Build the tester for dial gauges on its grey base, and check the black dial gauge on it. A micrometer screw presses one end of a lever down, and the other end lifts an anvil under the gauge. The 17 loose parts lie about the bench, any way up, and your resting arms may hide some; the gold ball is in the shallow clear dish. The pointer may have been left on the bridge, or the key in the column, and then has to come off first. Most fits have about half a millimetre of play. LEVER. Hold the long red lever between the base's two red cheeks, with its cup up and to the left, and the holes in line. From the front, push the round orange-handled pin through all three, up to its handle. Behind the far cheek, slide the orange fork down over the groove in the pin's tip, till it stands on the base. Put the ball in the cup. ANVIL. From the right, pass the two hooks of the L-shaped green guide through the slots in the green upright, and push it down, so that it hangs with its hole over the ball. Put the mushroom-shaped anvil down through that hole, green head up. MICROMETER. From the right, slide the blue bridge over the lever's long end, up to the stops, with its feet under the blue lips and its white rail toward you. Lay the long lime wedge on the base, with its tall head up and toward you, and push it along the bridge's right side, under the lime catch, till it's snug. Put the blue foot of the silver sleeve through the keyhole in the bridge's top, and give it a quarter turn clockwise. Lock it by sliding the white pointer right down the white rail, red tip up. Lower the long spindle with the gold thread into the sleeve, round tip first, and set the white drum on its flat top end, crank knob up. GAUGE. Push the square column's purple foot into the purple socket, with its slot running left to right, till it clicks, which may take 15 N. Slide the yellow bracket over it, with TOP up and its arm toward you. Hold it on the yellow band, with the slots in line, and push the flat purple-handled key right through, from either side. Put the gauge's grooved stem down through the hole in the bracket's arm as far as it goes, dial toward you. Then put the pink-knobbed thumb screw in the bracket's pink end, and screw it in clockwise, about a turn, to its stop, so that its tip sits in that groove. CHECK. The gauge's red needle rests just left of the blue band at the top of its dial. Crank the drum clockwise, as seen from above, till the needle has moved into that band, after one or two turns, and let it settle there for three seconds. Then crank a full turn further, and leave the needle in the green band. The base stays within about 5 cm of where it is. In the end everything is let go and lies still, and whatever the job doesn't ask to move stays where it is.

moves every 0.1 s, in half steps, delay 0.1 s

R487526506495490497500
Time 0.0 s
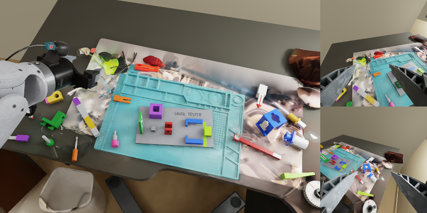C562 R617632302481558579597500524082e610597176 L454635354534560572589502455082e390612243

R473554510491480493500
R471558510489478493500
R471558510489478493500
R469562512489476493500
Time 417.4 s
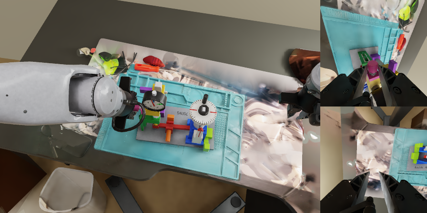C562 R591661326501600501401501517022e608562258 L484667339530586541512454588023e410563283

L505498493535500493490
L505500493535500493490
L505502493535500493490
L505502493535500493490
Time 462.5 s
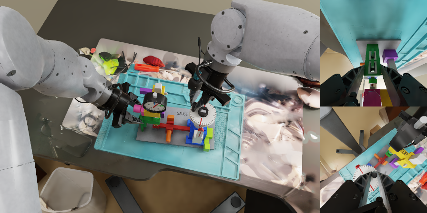C562 R522657333472594479440500580012e569561284 L489680337563577491514500599036e445563302

R505498509
R505500507
R507500507
R509500509
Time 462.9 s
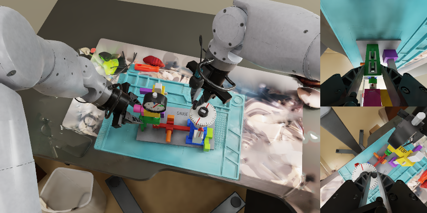C562 R523657334472594480440499580012e569562284 L489680337563577491514500599036e445563302

R511500509
R512500511
R509500507
R511500507
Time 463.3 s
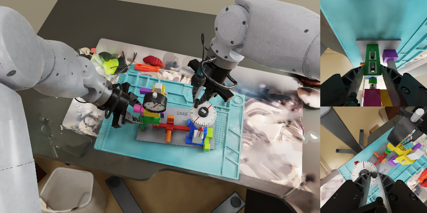C562 R524657335472594479440499580012e569563284 L489680337563577491514500599036e445563302

R513500506
R515500506
R515500506
R515500506
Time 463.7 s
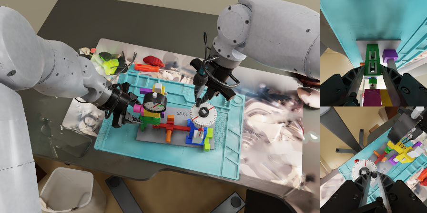C562 R526657336471594479440499580012e569563284 L489680337563577491514500599036e445563302

R511500505
R512500502
R514500502
R516502502
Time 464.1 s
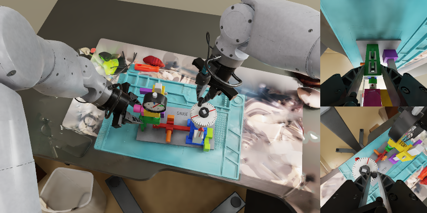C562 R528657337471594480440499580012e570563284 L489680337563577491514500599036e445563302

R516502500
R516500500
R512500500
R512500498
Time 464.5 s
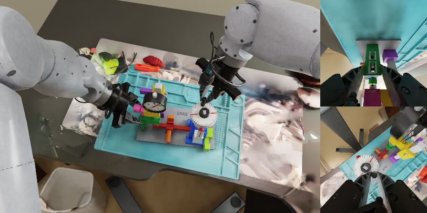C562 R530657337471594480440499580012e571563284 L489680337563577491514500599036e445563302

R514500496
R513500494
R513500494
R515500494
